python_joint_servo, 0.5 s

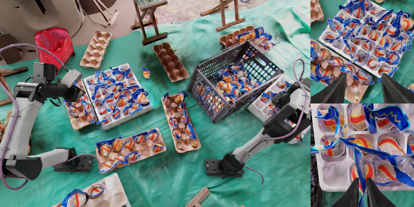R joints -44 115 96 -52 2 6, 329 -726 130, 22 -25 -94, -77 -64 -1, 10. L joints -2 69 79 -66 16 23, 284 341 292, 52 -30 -80, -50 -87 0, 46. Camera -132 -14 966, 47 -1 -88, 3 -100 2
right.servo_j([-0.772, 2.002, 1.681, -0.909, 0.029, 0.103])
right.gripper.move(0.010)
left.servo_j([-0.041, 1.200, 1.379, -1.160, 0.284, 0.395])
left.gripper.move(0.046)

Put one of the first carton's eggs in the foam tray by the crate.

right.servo_j([-0.769, 2.010, 1.594, -0.821, 0.027, 0.098])
right.gripper.move(0.004)
left.gripper.move(0.047)
